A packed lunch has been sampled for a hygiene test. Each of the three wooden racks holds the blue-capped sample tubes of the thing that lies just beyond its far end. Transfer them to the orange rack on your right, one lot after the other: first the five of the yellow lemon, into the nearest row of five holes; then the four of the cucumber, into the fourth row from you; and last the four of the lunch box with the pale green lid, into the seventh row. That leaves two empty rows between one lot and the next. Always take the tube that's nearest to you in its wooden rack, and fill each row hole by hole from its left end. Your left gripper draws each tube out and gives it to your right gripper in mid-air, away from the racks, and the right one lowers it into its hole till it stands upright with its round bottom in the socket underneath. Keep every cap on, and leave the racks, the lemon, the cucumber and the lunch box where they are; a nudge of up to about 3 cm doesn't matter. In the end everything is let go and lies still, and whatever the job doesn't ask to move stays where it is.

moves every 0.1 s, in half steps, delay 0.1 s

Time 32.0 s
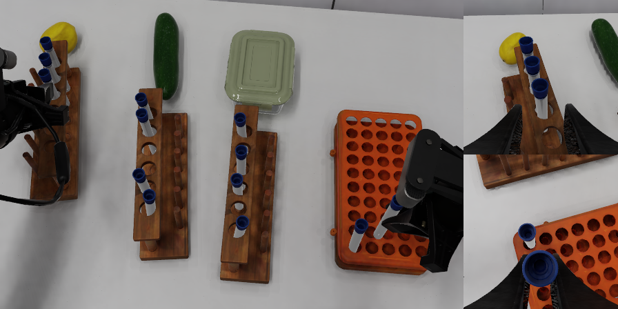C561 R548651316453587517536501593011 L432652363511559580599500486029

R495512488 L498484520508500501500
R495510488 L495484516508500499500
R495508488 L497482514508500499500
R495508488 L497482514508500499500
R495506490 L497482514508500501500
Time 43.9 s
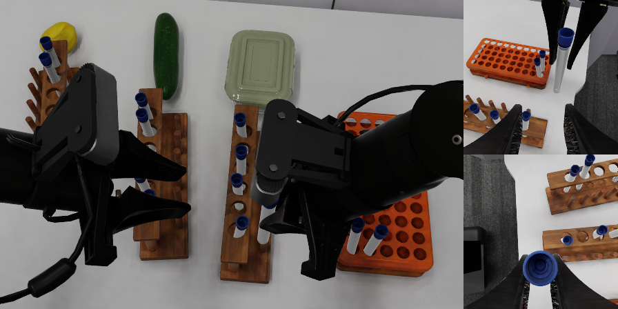C561 R511621304450586508518502598012 L488615307581557514518498402029

R580506501498512500490 L432528568499446512500
R579508503498512500490 L430528569499444510500
R577510503500512500490 L430528571501444508500
R577510503502514500490 L428526573501444508500
R550508497500508502490 L449512553503460506500
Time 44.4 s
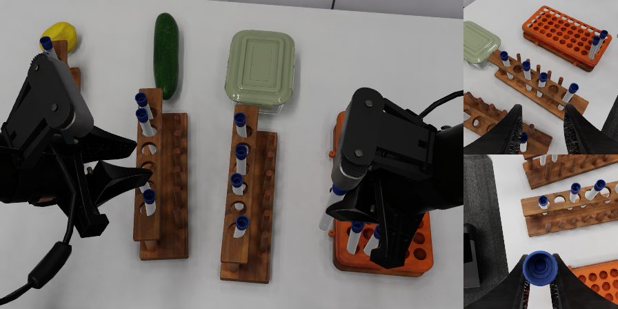C561 R528622308452586515529500596011 L475622319567564538551497414029

R548510498500508502490 L449512553504462504500
R552512501500510502490 L443518557504458504500
R542510498498508500490 L450514551504464502500
R544514500498506500490 L447516557504462502500
R548518502498506500490 L441522564504458502500
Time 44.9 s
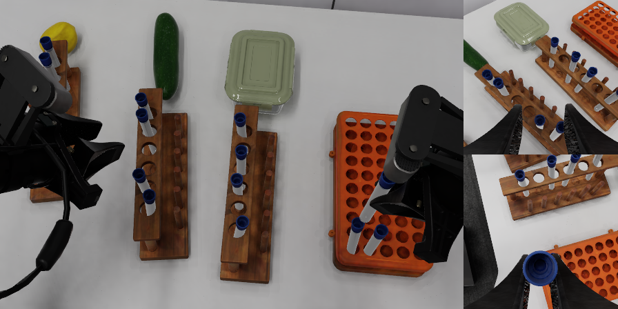C561 R539624310454586520537498593011 L466626328554566553571498430029

R542518500496506500490 L447522557502464502500
R540524500494506503490 L445524559504464502500
R540530500490504503490 L441526564506462501500
R536534501490504503490 L443524561506464501500
R528540497490502503490 L439524564508464499500
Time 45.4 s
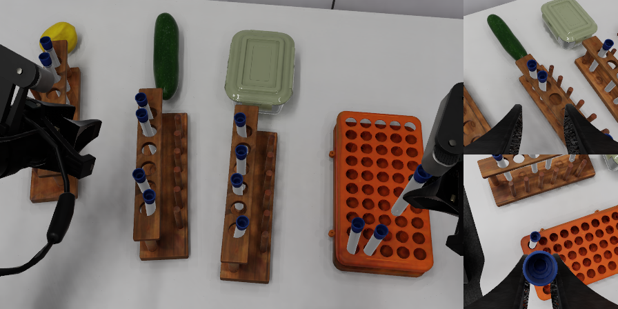C561 R549627313456587523542498591011 L456632338539567563586498449029

R522544496490502503490 L440524568510464499500
R522548498492502503490 L436526572510464499500
R514534499494502503490 L453514552508474499500
R506536497 L453514552510476499500
R500542496 L449516561512476499500
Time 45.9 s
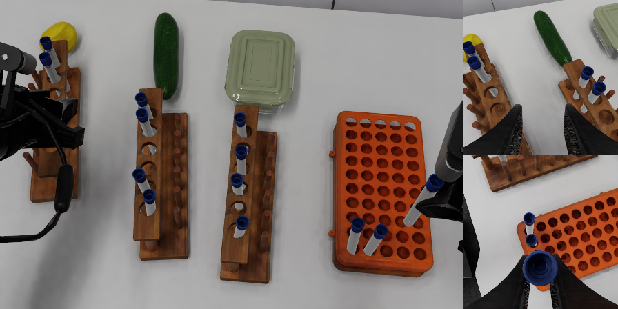C561 R553634314456588519543501590011 L446639348525565571594500467029

R500552496 L440522572514472497500
R500542496 L451512561514480497500
R498542496 L458508564516484497500
R496542496 L462508568516488499500
R495542494 L464510568516490499500
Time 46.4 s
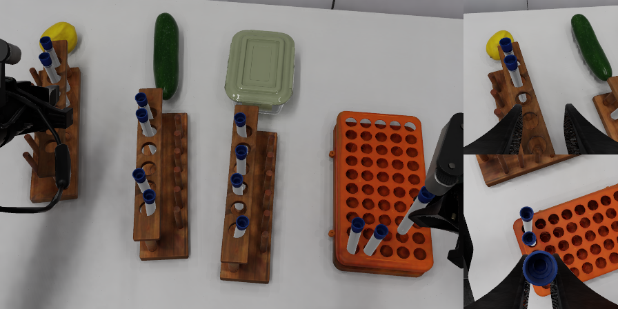C561 R553642314456588519543502590011 L436646358514563576598500482029

R495538494 L467506559516492499500
R495530494 L476498548516494499500
R495526492 L484496544514496499500
R495522492 L492494541512498499500
R495520492 L493494537510500501500
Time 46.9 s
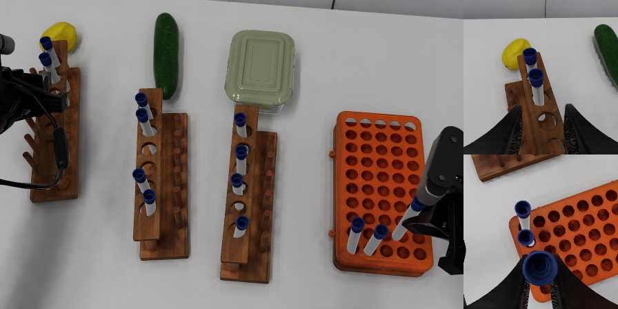C561 R553648314456588520543501590011 L431650366510560580599500488029

R493518493 L495492533510500501500
R493518491 L495492531510500501500
R495514490 L496488526510500501500
R495514490 L496488526510500499500
R495514490 L496490526508500499500
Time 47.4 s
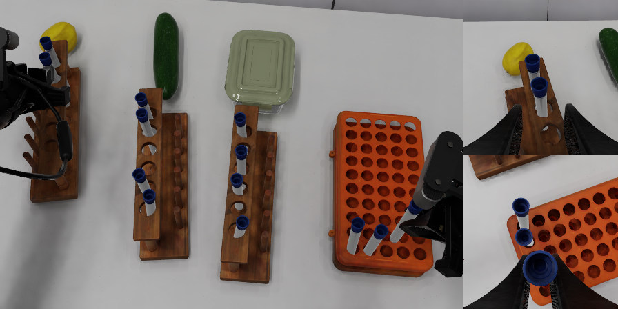C561 R553650314456588520544501590011 L431652370510559580599500488029

R495514490 L496490526508500499500
R495512490 L498488520508502501500
R495510490 L497486516508502501500
R495508490 L497484514508500499500
R495508490 L497484514508500499500
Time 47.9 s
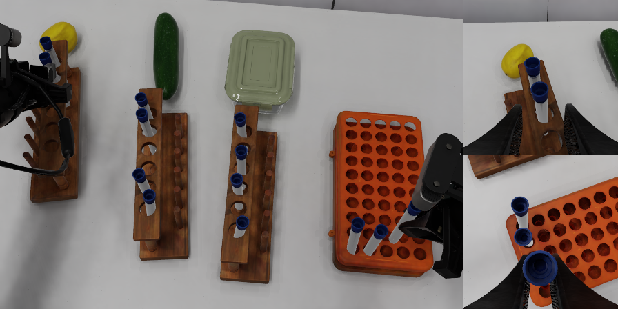C561 R553651314456588520544501590011 L431653372510559580599500488029

R495508490 L497484514508500499500
R497506492 L497488512506500499500
R497502494 L499492506
L498496502
hold
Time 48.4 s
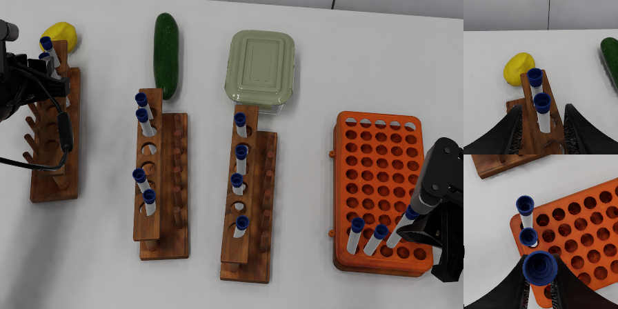C561 R553652313455587519544503590011 L431651373510556582599500488029

hold
hold
hold
R500506500 L501502506502498498500
R500512498 L501506510501496494500
R500518498 L501510516501494490500
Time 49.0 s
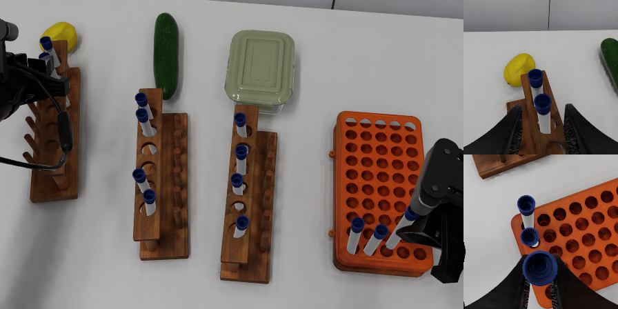C561 R553652313455587519544503590011 L431651374510556582599500488029

R500522500 L502514518499492488500
R500530500 L500514520499494492500
R500536500 L500514520
R500542500 L501510516
R500544502 L501508512
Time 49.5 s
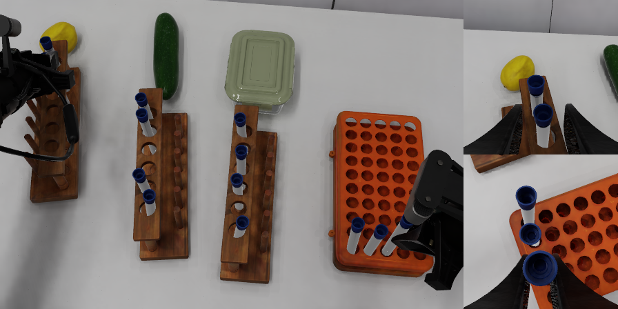C561 R553658313455587519544503590011 L431653378510555583599495491029

R500542502 L501504506500498500493
R500536502 L500504504500498500493
R500526502502500500508 L500502502500500500482
R500518500 L500502500500500500485
R500510500500500500514 L502502500500500500494
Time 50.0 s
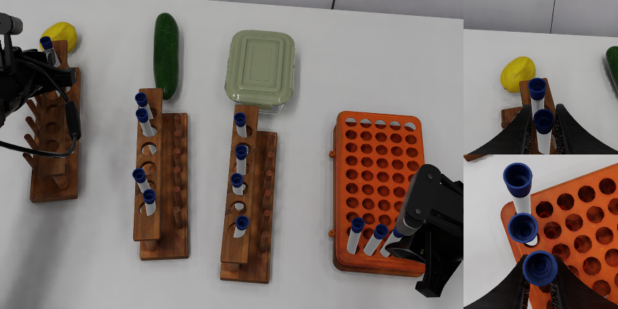C561 R553665313456587520544502590012 L431654379510555583600495492015

R500506500500498500508 L500502500500500500494
L502502500498500500494
hold
hold
hold
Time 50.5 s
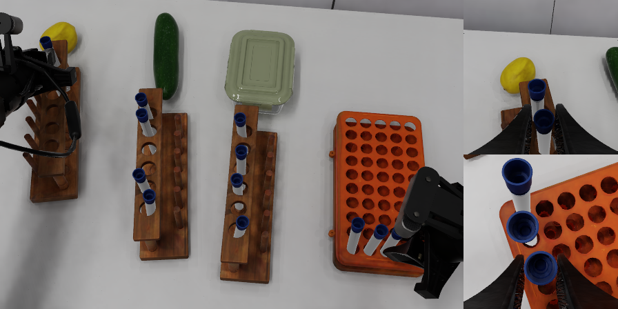C561 R553666313455587520544502590020 L431654379510555583600495492015

hold
R500498500500500500505 L500494498
R500498500500500500505 L498486498
R506488497 L498460498
R510480495 L498436500
R511466493 L500412500
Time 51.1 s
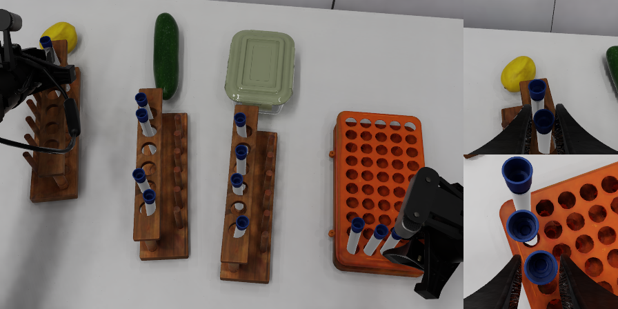C561 R553666313456587520544502590024 L431652379510556582600495492015

R513454493 L500402500
R512454495 L498416498
R507446493 L509414485506504499490
R503436492500496502500 L518408472510506501490
R499436492 L534416455506512501490
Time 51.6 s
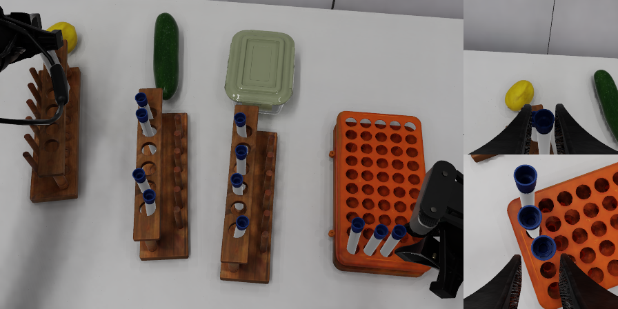C561 R555659311455587519543503590024 L431635379510555583599494492014

R495442492500494500500 L547432444500516502490
R491450491500494500500 L554450435496520502490
R493462493500494500500 L539472448494516503490
R487464493500494500500 L541482444494518503490
R483460491502492500500 L549484437492522503490
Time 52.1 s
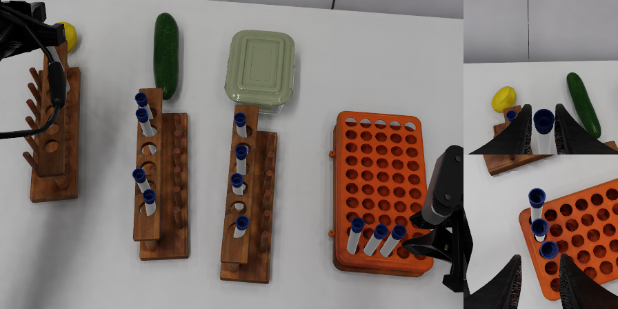C561 R554650310453587518541503591024 L439622370517554582598495482014

R479456492502492500500 L558480429492528505490
R485464493502494500500 L545484444492522503490
R481464492500494500500 L545488442494524503490
R477462490500492500500 L550490435492528503490
R475458488502492500500 L556488429494532505490
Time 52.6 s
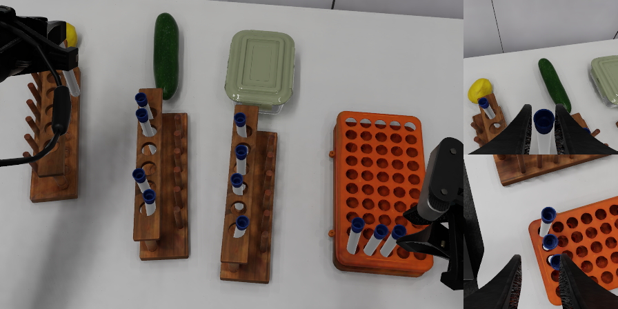C561 R550645309452586516537504593024 L449619359529558576594496467014

R471456489502492498500 L559488424494536505490
R467456487502492498500 L559490422494538505490
R471460489500492500500 L552492431494534505490
R467460487500492500500 L552492429496536504490
R463460485502490500500 L554492427496540502490
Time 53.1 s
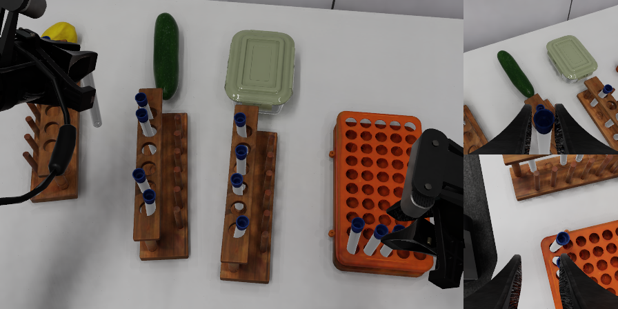C561 R543638307451586513532504595024 L460616347544561565584497446014

R469464489502492500500 L545494438498534502490
R467464487502492500500 L548494435498538502490
R461462487502492500500 L552494429500542502490
R469466489502494498500 L541494442500534500490
R465466487502494500500 L545494438502536500490
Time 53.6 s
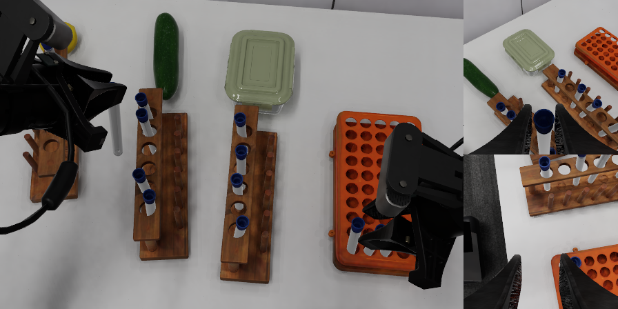C561 R535633305450586510526504596024 L470614335558562552568498426014

R459464486502492500500 L550494431502542498490
R450460484502490500500 L557494421502550498490
R446458483502490500500 L559492416502552496490
R446460483502490500500 L559492416501552494490
R444464485502490500500 L559490418503552492490
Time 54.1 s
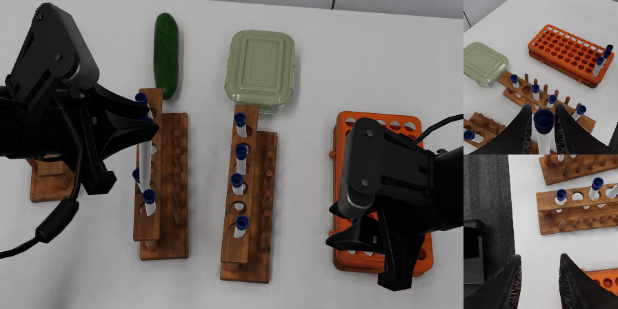C561 R525626303449585507520503598024 L481613323572561534543499410014

R445470487500490500500 L559492420503552490490
R447476489500492498500 L556494427501550490490
R463484491 L539498446499536494490
R467488495500496498500 L534498453499532492490
R472490499500496500500 L530498457499528492490
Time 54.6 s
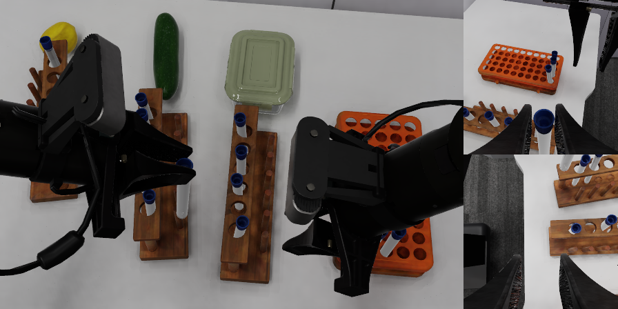C561 R514622300448585504513503599024 L491611311582555513515500401014

R472490501 L530498457499528492490
R476490500502496500500 L527496461497524494490
R480490502 L519496468497520494490
R484492503 L516498472497516494490
R484492505 L516500474497514494490
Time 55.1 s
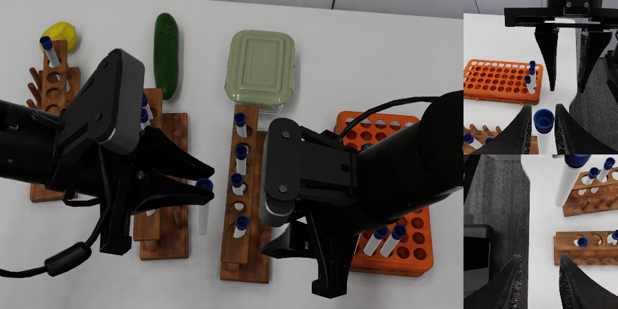C561 R509621299448585501510504599024 L496610305585552501501501400014

R485492507 L516500472498514496490
R487492511 L514500475496514496490
R489492511 L512500475496514496490
R489492511 L510500477496512496490
R491492511 L508500481496510498490
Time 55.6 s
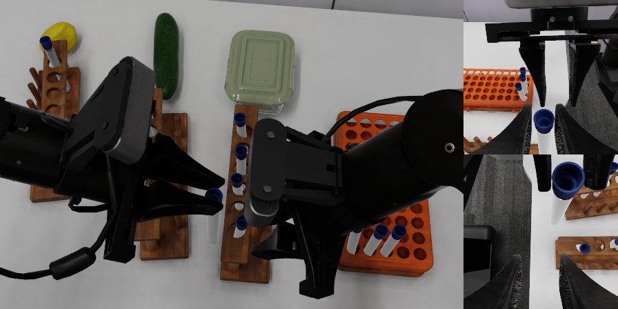C561 R507621299448585501509505599024 L498610303587550496494501400014

R495492509 L507500485496508498490
R497492508 L505500486496506498490
R499492508 L503500488
R499492510 L503500488
R499492508 L503500488
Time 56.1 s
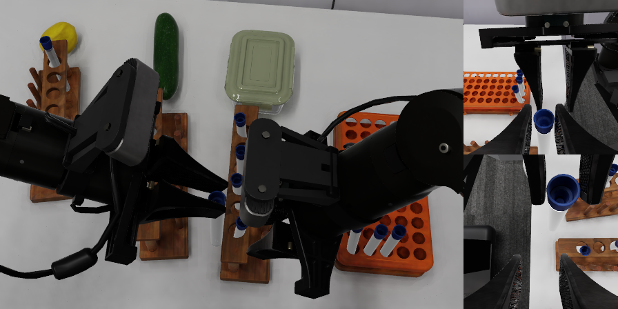C561 R506621299448585501509505599024 L499610302587549494493501400014

R499494508 L503500490
R498496504 L501502492
L500502496
hold
hold
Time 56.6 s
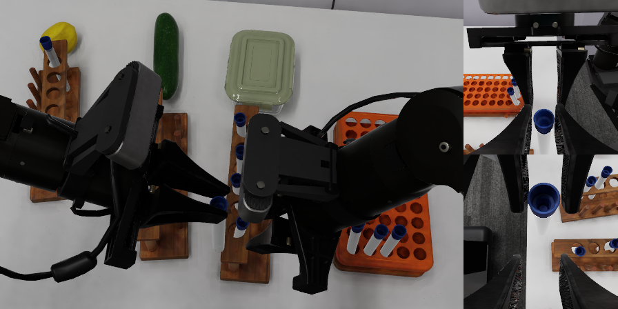C561 R506621300448585503510503599024 L499610301587549492491500400014

hold
R490498503
R482498504498502500500
R472500505
R468502503
R468502503
R472502503
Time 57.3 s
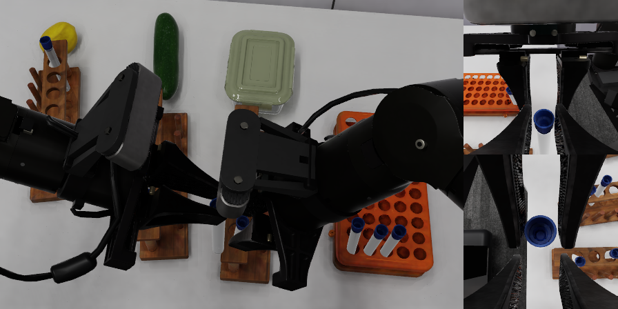C561 R501620300448585503511504599024 L499610301587549492491500400014

R480502504
R486502503
R492504503500500498482
R496502500500500498482
R498502500500500500493
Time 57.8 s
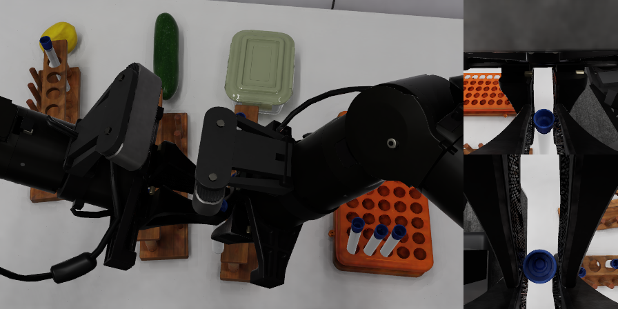C561 R498620301448586503511504599013 L499610301587549492491500400014

hold
hold
hold
L500498500500500500516
L498498500500500500516
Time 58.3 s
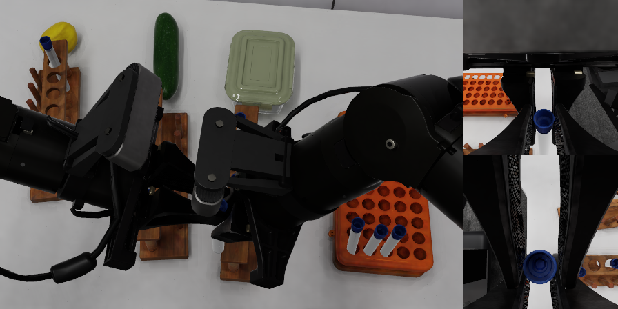C561 R498620301449586503511503599012 L499610301587549492490500400016

R500502500 L498498500500498500510
L496498502
R514502497 L485502507500490504500
R526502496 L475504514501484506500
R546502496498502498490 L460510528503472510500
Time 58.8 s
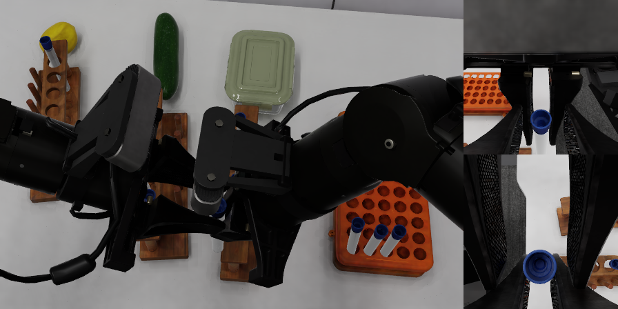C561 R498621301448586503511503599012 L499611300587549492491498400029

R564498498500508498490 L448516545503460514500
R576496497500512498490 L441520558503452516500
R580498497498514498490 L438524564502450518500
R582500499498514498490 L436524566501450516500
R582502499498514498490 L436524568501448514500
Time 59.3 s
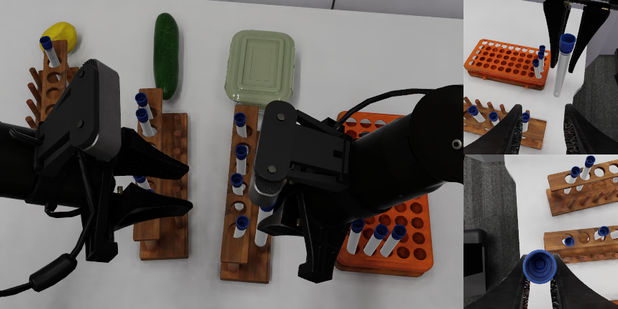C561 R511621303449586508520503598012 L489615308581557512516497401029

R582502499498514498490 L436524568501448512500
R580504501498514498490 L434524570501448512500
R578506501498516498490 L434524572503448510500
R578508501498516498490 L432522572503448510500
R576510501500516498490 L432522574503448508500
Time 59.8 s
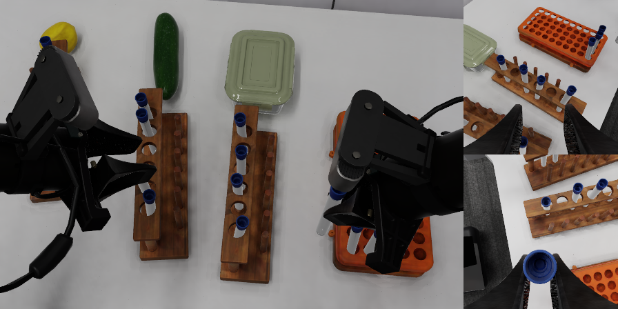C561 R527622306452586515533502594012 L477621320568565535548497412029

R574510501500516498490 L431522577503448506500
R550506495500510500490 L449512557504462504500
R548508496498508500490 L451518557504464504500
R552512499498510500490 L445522561502460504500
R544512496498508500490 L453520554504466504500
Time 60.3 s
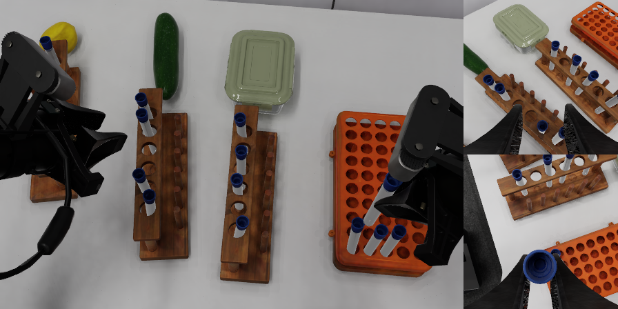C561 R540623309455586522544500590011 L466626331554567551570498429029

R544514496498508500490 L449520559504466504500
R548516498496508500490 L444522565506462501500
R542514498496506500490 L449518559506466501500
R538522499496506500490 L447518563506466501500
R538530499494508501490 L444520567508466501500
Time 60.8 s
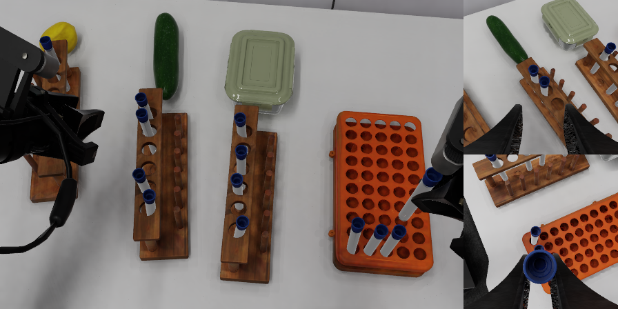C561 R551626312457587526550499586012 L457631340540568561585498447029

R536534499492508501490 L444518567508466501500
R532538499494506501490 L442516570512468501500
R526542502 L440518574514468501500
R524546504498504500490 L439518578514470501500
R516532501 L457506558512478501500
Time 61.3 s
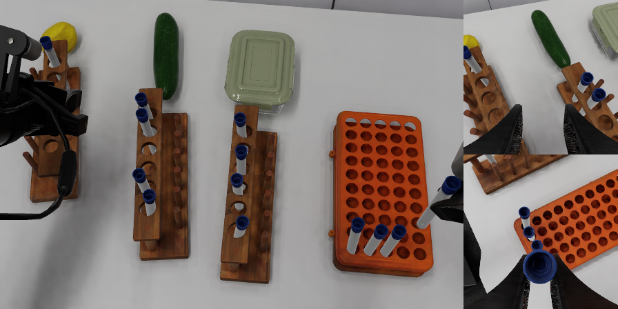C561 R557632312458587525554502584011 L446639352525568569594499467029

R508536499 L459502560514480499500
R502542496 L456504568518478498500
R500552496 L445512579518476498500
R500538496 L457502562516484499500
R500536496 L463500562518490498500
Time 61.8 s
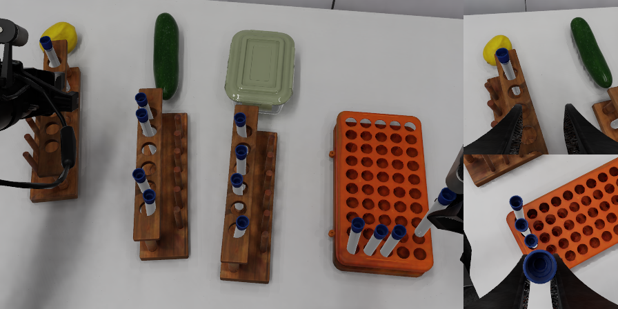C561 R559640312459588525555502583011 L437645362514565574598499482029

R498536496 L468502563520492500500
R497540494 L470504565520492500500
R497536494 L473500559518494500500
R497528494 L478492548516496501500
R495524494 L486490543514498501500
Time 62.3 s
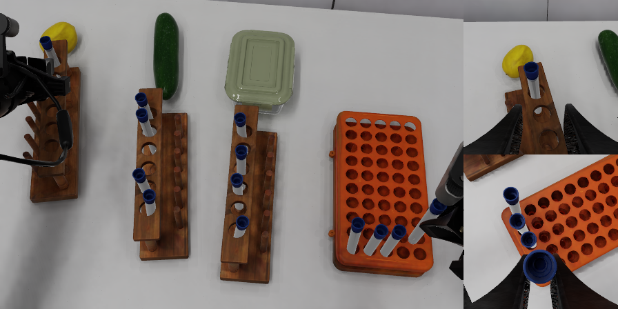C561 R559647313459588526556502583011 L431650372509561579599500489029

R495520494 L493490539514500501500
R495518494 L497490534512500501500
R497516492 L497488532512500501500
R497516492 L497488530512502501500
R495516492 L497488530510502501500
